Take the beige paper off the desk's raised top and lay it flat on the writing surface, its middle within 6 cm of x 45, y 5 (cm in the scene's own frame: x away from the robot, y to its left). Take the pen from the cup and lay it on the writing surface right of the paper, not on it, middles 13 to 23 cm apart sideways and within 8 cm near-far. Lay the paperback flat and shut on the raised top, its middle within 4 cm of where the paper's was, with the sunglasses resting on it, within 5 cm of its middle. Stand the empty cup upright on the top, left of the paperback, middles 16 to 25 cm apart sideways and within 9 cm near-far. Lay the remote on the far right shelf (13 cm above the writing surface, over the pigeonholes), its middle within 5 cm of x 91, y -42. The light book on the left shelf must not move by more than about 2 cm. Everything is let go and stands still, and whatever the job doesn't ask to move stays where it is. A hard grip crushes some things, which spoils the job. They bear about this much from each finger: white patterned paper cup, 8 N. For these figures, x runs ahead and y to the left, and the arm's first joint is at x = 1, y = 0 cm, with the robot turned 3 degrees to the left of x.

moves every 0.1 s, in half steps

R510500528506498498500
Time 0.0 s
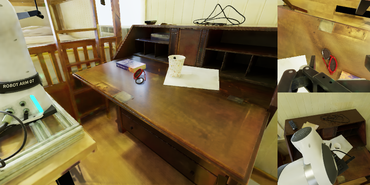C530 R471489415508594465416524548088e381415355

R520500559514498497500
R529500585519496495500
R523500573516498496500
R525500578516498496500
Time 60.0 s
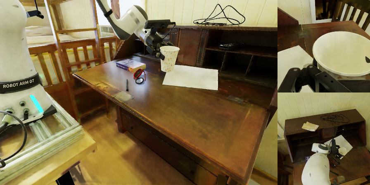C530 R536544404546538420413500450079e428440410

R504502500
R504502500
hold
hold
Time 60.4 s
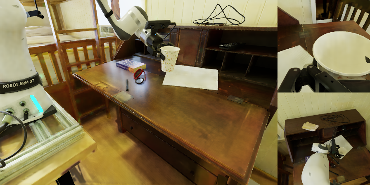C530 R536545404546538420413500450079e428441410

hold
hold
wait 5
R488486526501492502500
R481472552501482502500
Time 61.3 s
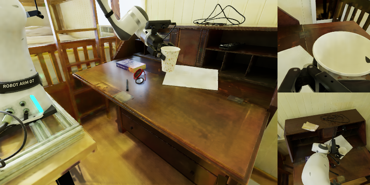C530 R537545405547538420414500449079e428440410

R472458574501474502500
R472456568500476500500
R463452567501476502500
R458450565501474502500
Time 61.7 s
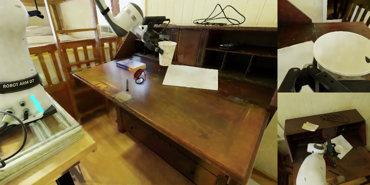C530 R535540417556538426420500440079e424438410

R455448568501472502500
R457456552500476500500
R456456555501476502500
R457454556501474502500
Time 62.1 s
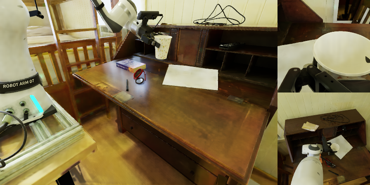C530 R532534427564538433428500431079e420434408

R456450565499472503500
R460458553501476502500
R459458556501474502500
R460458558500472500500
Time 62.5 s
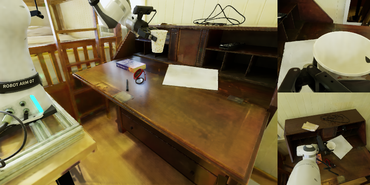C530 R529528436570538440435500424079e417431406

R459454567501470502500
R461464555501474502500
R460462560501474502500
R461462561501472502500
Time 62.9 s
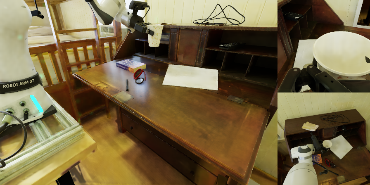C530 R525522447578537449445500416079e413428403

R458460571501468504500
R463468556501474504500
R462466559501472504500
R462466563501470502500
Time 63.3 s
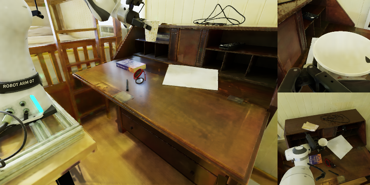C530 R521516458583537459456500410079e411426401

R459464573501468502500
R461472557501474502500
R460470560501472502500
R460470566501470502500
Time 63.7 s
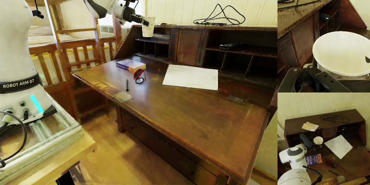C530 R518511468588537470467500405079e409425400

R458466575501468502500
R462472559501474502500
R462472563501472502500
R463472571501470502500
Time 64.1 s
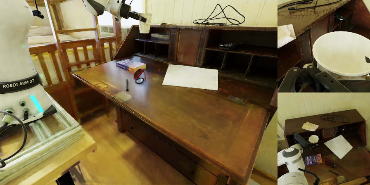C530 R514507479591537481480500402079e407424398

R462470582501468502500
R467474568501474502500
R466472570501472502500
R465474577500470500500
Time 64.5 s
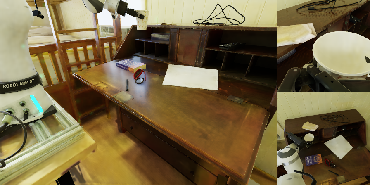C530 R510503489592538493492500400079e406423398

R462472587500468500500
R466476570500474500500
R465478573500472500500
R465478579500470500500
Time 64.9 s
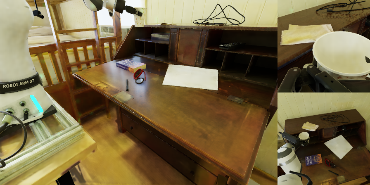C530 R506499500593537505506500400079e406423398

R462478589498468501500
R468482574498474501500
R472484579498474501500
R477488587500474500500
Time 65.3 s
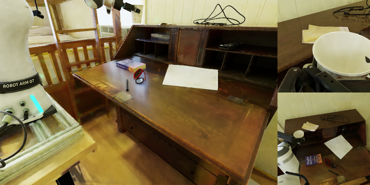C530 R502495511591538517518500402079e406423398

R479490599500472500500
R486492607500472500500
R495496613500474500500
R501498606500476500500
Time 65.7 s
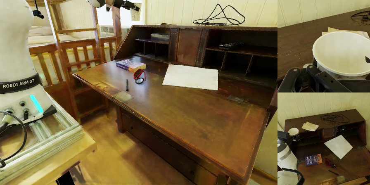C530 R500492524588537528530500405079e407426402

R514502606498480501500
R523504607499482503500
R526508604499486503500
R534512603501490504500
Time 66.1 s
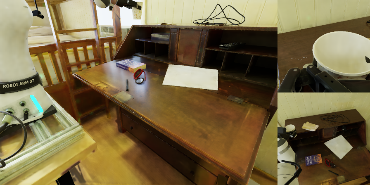C530 R503490535587537534537499407079e410430408

R541516604501492504500
R545518603501492504500
R549520603501494504500
R550520601501494504500
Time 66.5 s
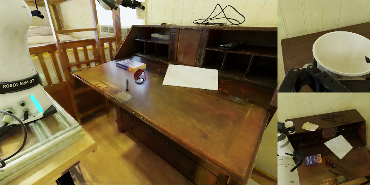C530 R510490547586537535538499408079e415440418

R546520596
R538518584
R524528564
R510536545
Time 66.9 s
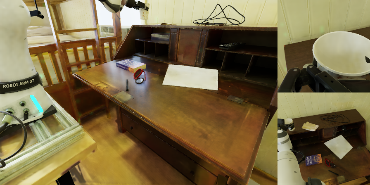C530 R517491556586537536539499408079e420450424

R499544532
R489544523
R485538518
R485532516
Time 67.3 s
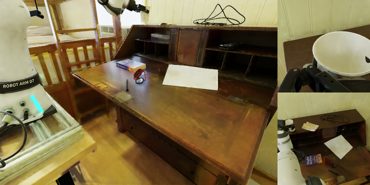C530 R518496557586538536539498408079e421454426

R484530514
R483528513
R481530511
R480532510
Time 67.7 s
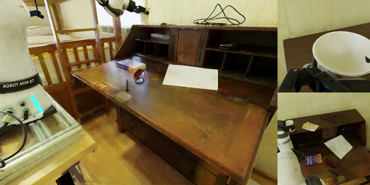C530 R517498558585538536539499408079e421454427

R480526510
R480522510
R482518509
R482516509
R482516509
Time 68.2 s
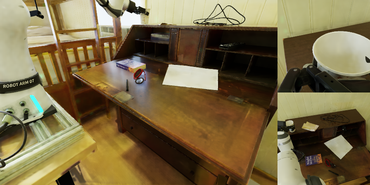C530 R517499558585538536540499408079e421455427

R482516509
R483516506
R486516503
R491512499
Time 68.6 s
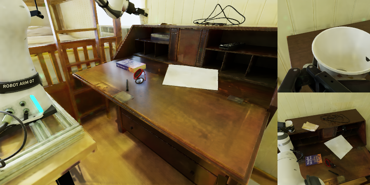C530 R515501559584538538541500409079e421455427

R499502496
R503496497
R503494497
R501494497
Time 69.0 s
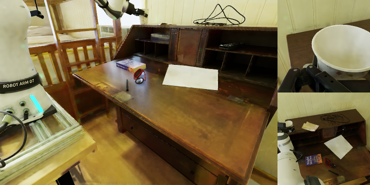C530 R515502559584538538541500409079e421455427

R499494498
R499494498
R499494498
R499494498
R499496498
hold
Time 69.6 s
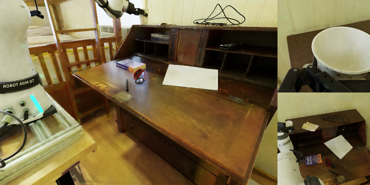C530 R515501559585538538541501409079e421455427

hold
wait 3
R499506498498500501509
R499510498498500501509
R495508498498500501507
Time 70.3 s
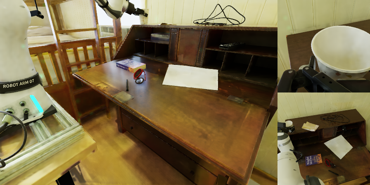C530 R515501559585538538541500409088e421455427

R490506497
R483502494
R476500492
R470498488
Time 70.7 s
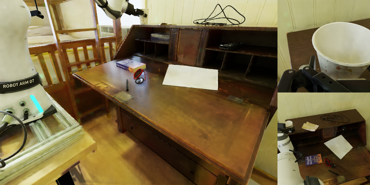C530 R513502558584538538541499409088e420454427

R464498483
R460498479
R459498475
R455496470
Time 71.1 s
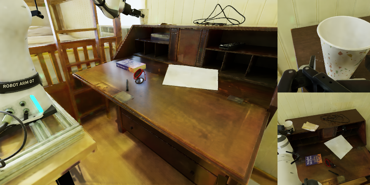C530 R508503558584539539542500409088e418450425

R451496465
R442494460499506498500
R436494453499508498500
R428492450501508497500
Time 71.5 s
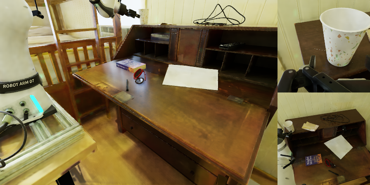C530 R500503555583539540543500410088e414444422

R426492449501508497500
R452502428496508508500
R481512409492508518500
R508520395489510528500
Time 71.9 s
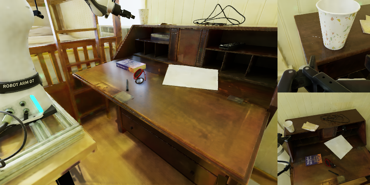C530 R491505546582543537541501409088e409436416

R518526389487508533500
R520530392486506537500
R515530396486504537500
R511534402486502537500
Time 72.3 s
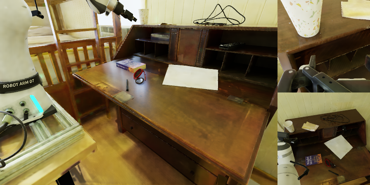C530 R494510530575559531537501407088e410430408

R508536407486502537500
R507538410488502536500
R509542414487500535500
R510544417489500534500
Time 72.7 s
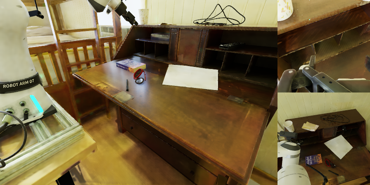C530 R496517516564573524534501406088e412426401

R511546421489500534500
R513548425489500534500
R514550429491500533500
R515552431491500533500
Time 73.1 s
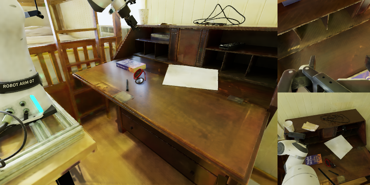C530 R497526503551584518532501405088e414425397

R513534455496500523500
R514536458496500523500
R514542458496500523500
R515552449493500528500
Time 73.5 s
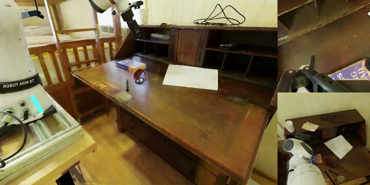C530 R498533494541590514531501405088e415425395

R516542462495498521500
R520548461493500522500
R518556463494500524500
R521568458493500528500
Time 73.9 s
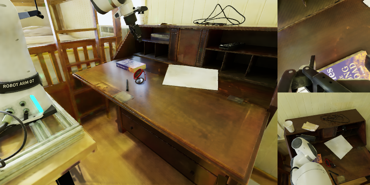C530 R499540486532594511530501405088e418425394

R520560469494500524500
R524562468494500524500
R522566466493500526500
R521570464491500529500
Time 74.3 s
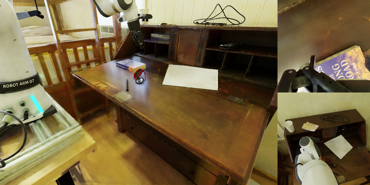C530 R501549477522597507529500404088e422427394

R523558475495500525500
R525552482496500523500
R524546491497500520500
R524540495498500518500
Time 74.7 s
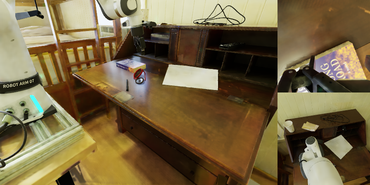C530 R502557470514599503528499404088e426429395

R523534500498500518500
R523530504499500515500
R522524507499498515500
R521520509500498513500
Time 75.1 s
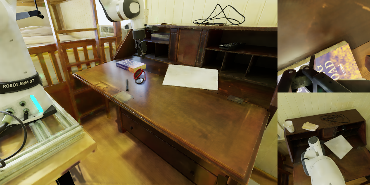C530 R503562467509600500527498404088e429431395

R519518512500498513500
R519518512502500512500
R519518512502500512500
R518516515502498512500e538526499
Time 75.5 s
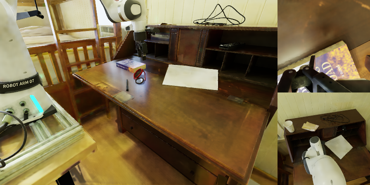C530 R503564465507600500527498404088e430432395

R519512516502498510500e536524499
R520506518503498508500
R523504517502498506500
R521502518
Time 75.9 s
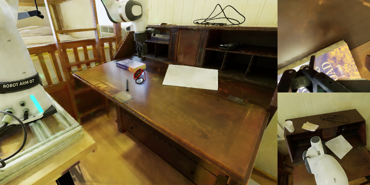C530 R503565465505600500526499404088e432433394

R521502518
R521502518
R521500516
R516496513
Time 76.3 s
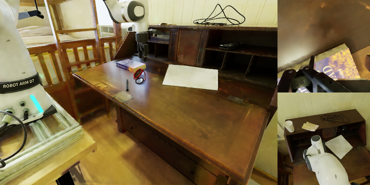C530 R505566467503600500528500404088e434434395

R507494508
R500494504
R496496501
R493498498
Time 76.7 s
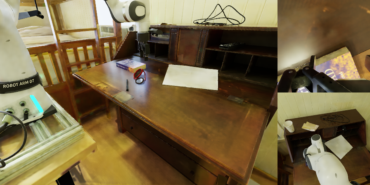C530 R506565468503600501528500404088e435435395

R495498498
R495498498
R495498498
R497498497
R496498495
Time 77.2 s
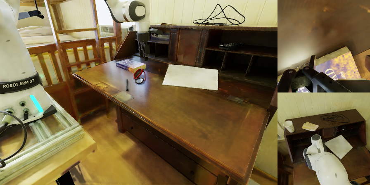C530 R506565468502600501528500404088e435435395

R496498495
R496498495
R496498495
R497498497
R499496496
R499496498
R499496498
